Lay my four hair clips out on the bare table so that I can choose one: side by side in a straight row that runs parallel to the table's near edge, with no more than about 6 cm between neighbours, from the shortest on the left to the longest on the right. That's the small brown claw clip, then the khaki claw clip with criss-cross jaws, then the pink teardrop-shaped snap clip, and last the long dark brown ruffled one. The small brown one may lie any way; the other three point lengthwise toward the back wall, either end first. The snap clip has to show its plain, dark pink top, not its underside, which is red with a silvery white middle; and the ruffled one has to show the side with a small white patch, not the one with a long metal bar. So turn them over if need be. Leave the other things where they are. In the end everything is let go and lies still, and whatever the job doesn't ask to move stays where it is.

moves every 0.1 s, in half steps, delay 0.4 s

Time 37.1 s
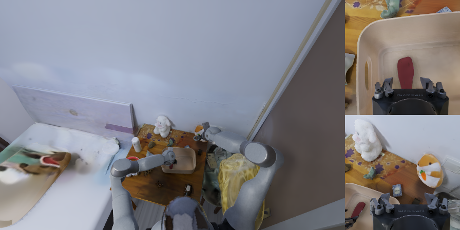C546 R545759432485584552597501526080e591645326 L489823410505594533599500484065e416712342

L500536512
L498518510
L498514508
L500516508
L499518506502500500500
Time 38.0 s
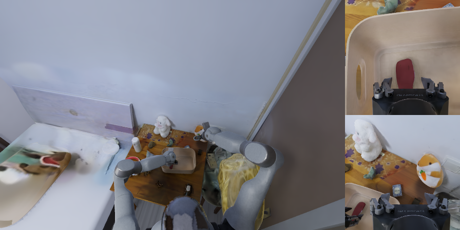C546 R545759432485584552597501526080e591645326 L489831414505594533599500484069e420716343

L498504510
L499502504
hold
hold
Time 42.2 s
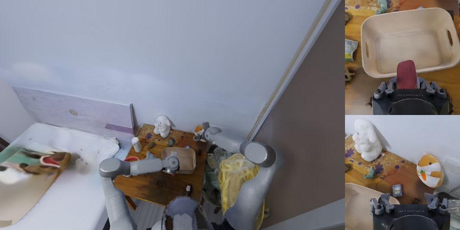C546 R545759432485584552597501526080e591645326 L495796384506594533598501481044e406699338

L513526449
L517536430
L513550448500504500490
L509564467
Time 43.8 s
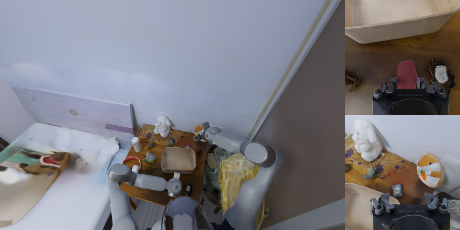C546 R545759432485584552597501526080e591645326 L501826360507594533597500478044e411718339

L503512505
L504512503
L504512503
L502514502
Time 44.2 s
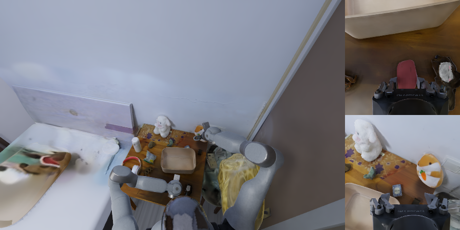C546 R545759432485584552597501526080e591645326 L500831360507594533597501478044e412722338

L504512503
L504506501
L504500501
hold
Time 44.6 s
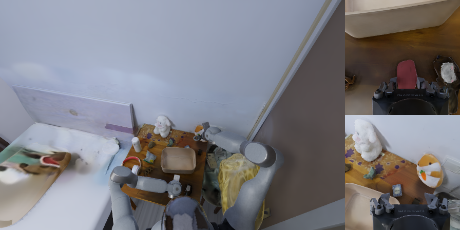C546 R545759432485584552597501526080e591645326 L500834360507594533598500478044e412723338

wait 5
L500500500500502500514
L500500500500502500514
L500500500500500500512
L500500502500500500505
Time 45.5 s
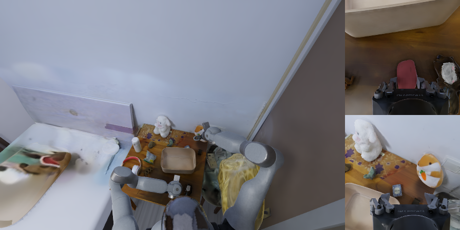C546 R545759432485584552597501526080e591645326 L501835360507594533598500478044e412724338

hold
hold
hold
L497476493
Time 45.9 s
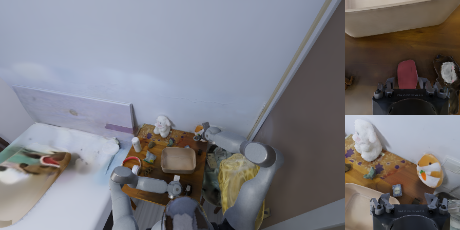C546 R545759432485584552597501526080e591645326 L501835360507594533597500478056e412724338

L495450485
L476422489498508500500
L456408495496518499500
L443434517498518502500e424456462
L443468527498516502500e435480460
L441488531496514501500
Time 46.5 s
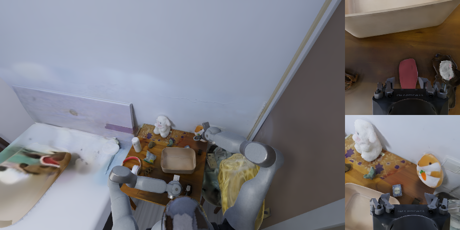C546 R545759432485584552597501526080e591645326 L499829358507594532597501476056e409721337

L458490526500508502500
L457494530500508502500
L447502530496514501500
L429500547497514504500
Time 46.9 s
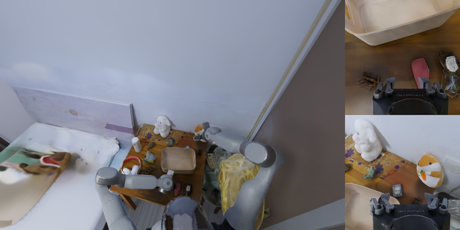C546 R545759432485584552597501526080e591645326 L488818361510595528593501464056e396712331

L453500531500508502500
L455500529498508502500e491460492
L446502532495514503500e491452492
L429498548499512506500
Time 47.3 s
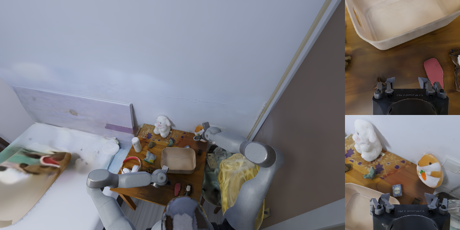C546 R545759432485584552597501526080e591645326 L478817367512596525589501455056e389708325

L451500531500506502500
L453502529498508502500
L446500534496514501500e516428510
L427498548497514505500e520426510
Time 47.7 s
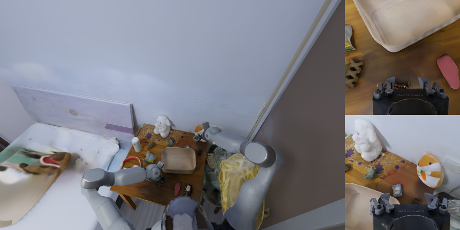C546 R545759432485584552597501526080e591645326 L469817373513597522585501447056e387701323

L448498534499508504500
L451502531499508504500
L444504531497512504500e515470507
L436502542497512504500e520466510
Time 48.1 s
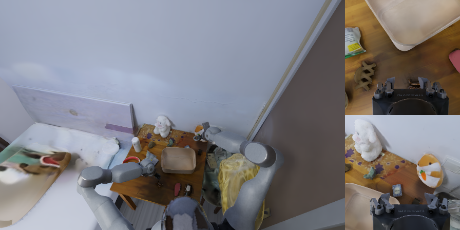C546 R545759432485584552597501526080e591645326 L459817379515597518579500439056e386693322

L452498535500508502500
L461508529500506502500
L471514521498508502500e530482521
L473516521500506502500e537476526
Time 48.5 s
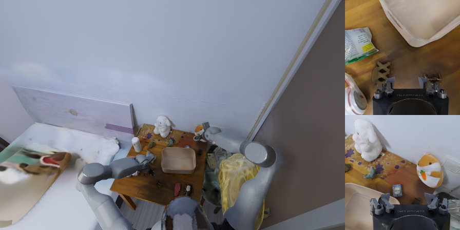C546 R545759432485584552597501526080e591645326 L449818385514598515574500433056e389686323

L476510517500506502500
L481508514
L485508513500504502500e531484519
L488510508e538478522
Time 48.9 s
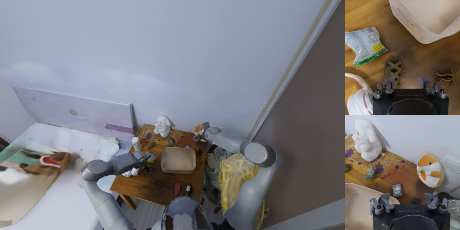C546 R545759432485584552597501526080e591645326 L442820390515598513570499428056e393683326

L486506509500504502500
L486504509
L490506508500502502500
L495506503e530488514
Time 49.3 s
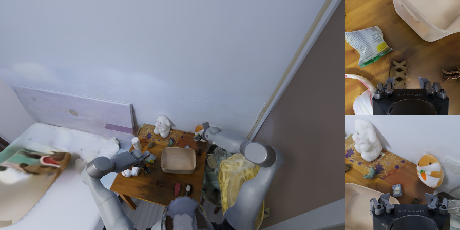C546 R545759432485584552597501526080e591645326 L439822392514598512567499426056e398680330

L498504502e526486512
L493500503
L495500503
hold
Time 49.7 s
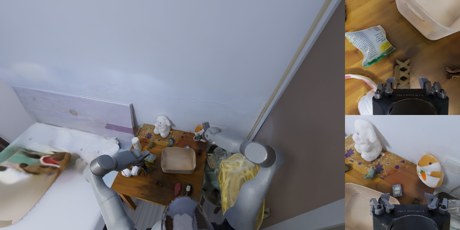C546 R545759432485584552597501526080e591645326 L437822394514598511566499425056e401679331

hold
hold
L500520502500502500521
L501534504500502500521
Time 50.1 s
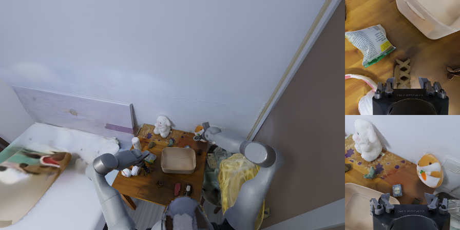C546 R545759432485584552597501526080e591645326 L437823394514598511566499425056e404678333

L502540500500500500515
L504522503500500500505
L505516505e522504513
L507516506e523502515
L500518502
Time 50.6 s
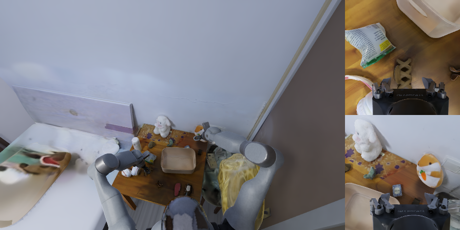C546 R545759432485584552597501526080e591645326 L436827394514598511565500424075e405680334

L496518499
L502514500
L502514500
L504514503
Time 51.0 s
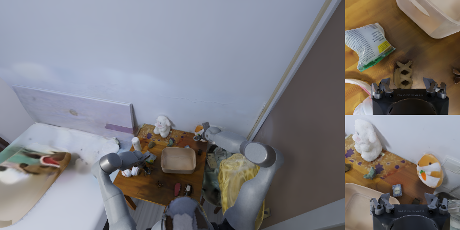C546 R545759432485584552597501526080e591645326 L437830395514598511565500424077e408682336

L504514503e514504509
L504508501e513500507
hold
hold
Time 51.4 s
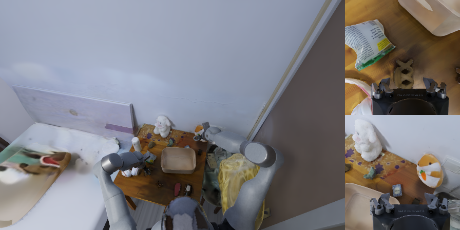C546 R545759432485584552597501526080e591645326 L437833395513598511565500424077e409684337

hold
hold
L500500500500500500460
L500500500502500500460
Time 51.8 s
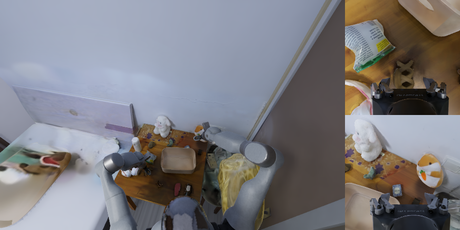C546 R545759432485584552597501526080e591645326 L437834396514598511565500424077e411685338

L500500500502500500460
L501500496500500500460
L500502498500500500460
L500502498500500500460
L498502498500500500460
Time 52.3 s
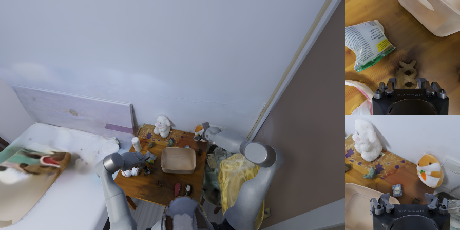C546 R545759432485584552597501526080e591645326 L437834396513598512565500424048e411685338

L501476496500498500490
L501450496
L523422486500486502490
L545414469500476502490
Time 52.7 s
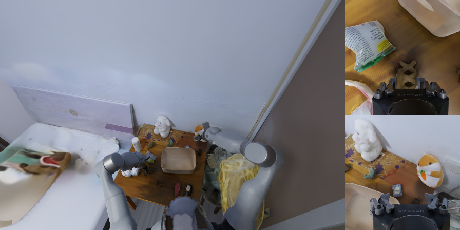C546 R545759432485584552597501526080e591645326 L437834396513598512565500424046e410684338

L543446470500488498490
L519484486
L499502496
hold
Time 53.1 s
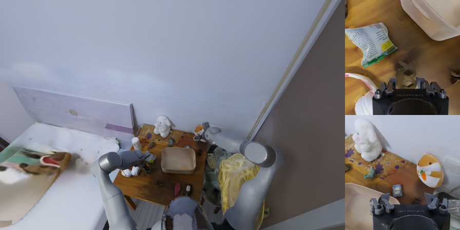C546 R545759432485584552597501526080e591645326 L439824394511599513571501430046e409677335

hold
hold
hold
hold
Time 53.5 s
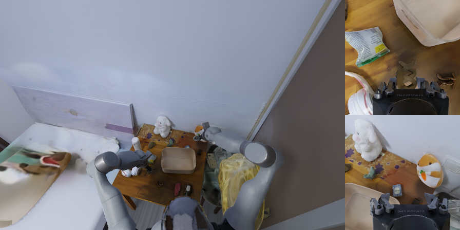C546 R545759432485584552597501526080e591645326 L443819391512598513573500432046e408672333

hold
L524494484500492500490
L546490465500484500490
L565486450498482500490
L547492463498490500490e530474504
L546496465498490500490e537476510
L547498463500484502490
L559500451500484500490
L548498465500490498490
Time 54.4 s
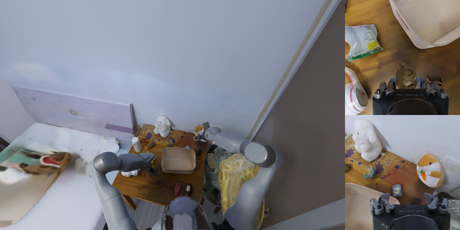C546 R545759432485584552597501526080e591645326 L451818385510598514581500441046e408670332

L544498464498490500490
L553500462500484500490
L567500453498484500490
L545502460498490500490
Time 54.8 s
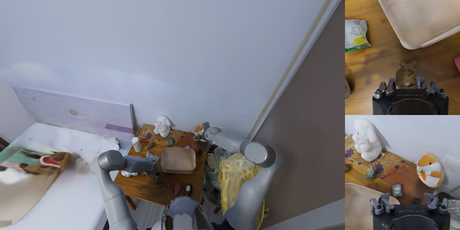C546 R545759432485584552597501526080e591645326 L460818378508598516587501450046e414668334

L542514466500490500490e495534513
L547528463500484500490e490556518
L559534453496484497490
L539520469498490498490
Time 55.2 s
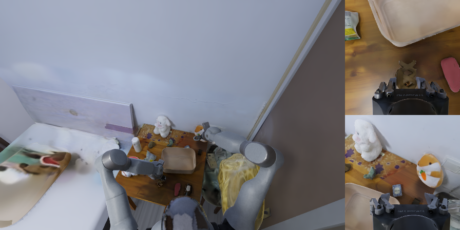C546 R545759432485584552597501526080e591645326 L470817371506598516592501460046e418669336

L521526486500494500490e482554508
L510534492e472566506
L508538491498496498490
L509526498
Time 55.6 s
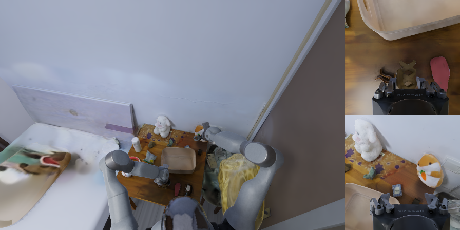C546 R545759432485584552597501526080e591645326 L478822364504598517595501470046e418677339

L506520501500496500490
L506518499e484538499
L504514499e476540497
L505514497
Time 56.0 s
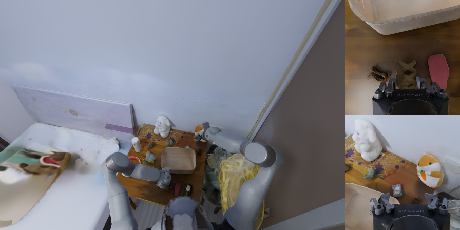C546 R545759432485584552597501526080e591645326 L480828362504598517596501473046e415686341

L506512499
L504512501500498498490
L504512499e488526498
L504506499e488522498
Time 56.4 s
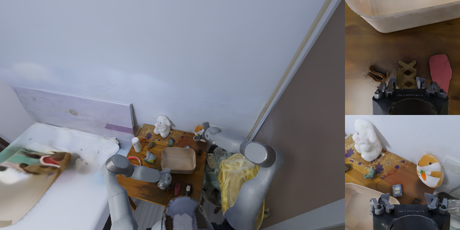C546 R545759432485584552597501526080e591645326 L481832362503599517597501474045e413692341

hold
hold
hold
hold
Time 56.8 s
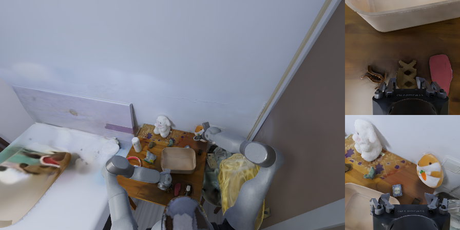C546 R545759432485584552597501526080e591645326 L481834362504598517597501475045e413695341

L500500500500500500514
L500500500500500500514
L500500500500500500513
L500500500500500500505
hold
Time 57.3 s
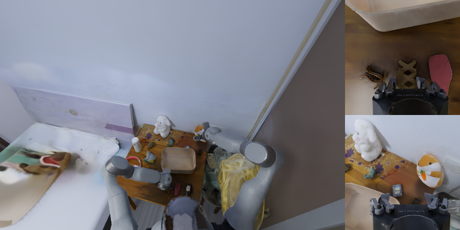C546 R545759432485584552597501526080e591645326 L481834362504598517597500475046e412696341

hold
hold
hold
L498480498
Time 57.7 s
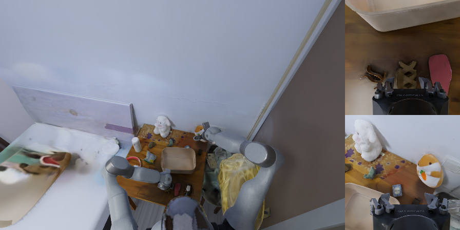C546 R545759432485584552597501526080e591645326 L481834362504598517597500475058e411695340

L499460496
L501430494
L500414488e453476472
L502406488e446482466
L505408485
L505406487
L500406488e462478468
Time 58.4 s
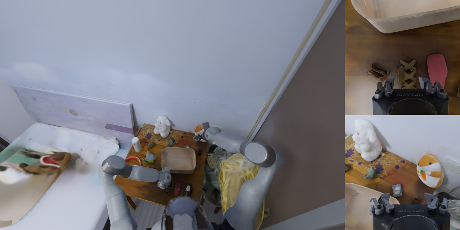C546 R545759432485584552597501526080e591645326 L480825361503598517597501475058e409691338

L502444492e472500480
L505482495
L501502494
hold
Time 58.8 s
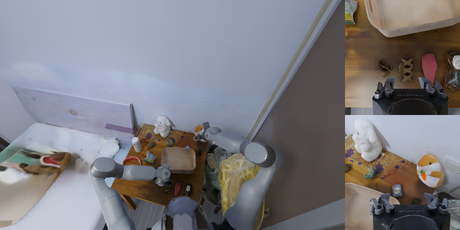C546 R545759432485584552597501526080e591645326 L480806358503599517597501475058e400685332

hold
hold
hold
hold
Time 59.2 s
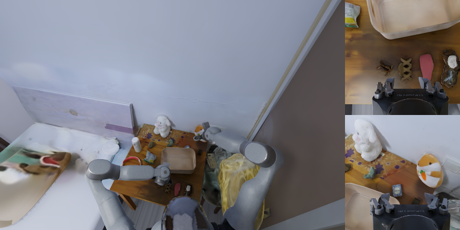C546 R545759432485584552597501526080e591645326 L480801358504598517597500475058e397685330

hold
hold
hold
hold
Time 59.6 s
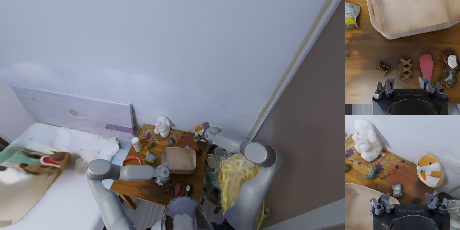C546 R545759432485584552597501526080e591645326 L480801358504598517597500475058e397685330

hold
hold
hold
hold
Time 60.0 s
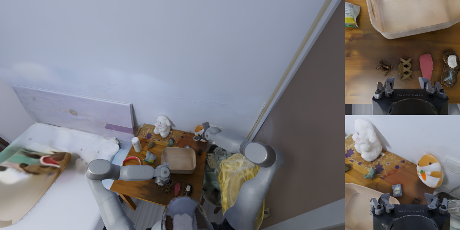C546 R545759432485584552597501526080e591645326 L480801358504598517597500475058e397685330

done
